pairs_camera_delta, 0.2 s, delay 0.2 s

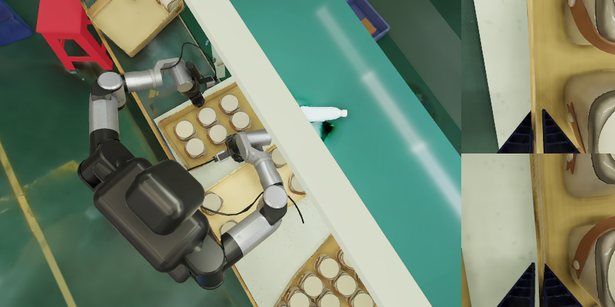R -9 -9 1374, -37 20 91, -48 -88 0, 10. L -145 -238 1421, 22 22 95, 48 82 -31, 11. Camera 1404, 0 -18 -98

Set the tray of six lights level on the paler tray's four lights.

R: position x=+2 y=-11 z=-53 rotation rx=+0.2 ry=+0.1 rz=+0.2 grip=-10 | L: position x=+4 y=-12 z=-55 rotation rx=+0.3 ry=+0.5 rz=-0.2 grip=-11
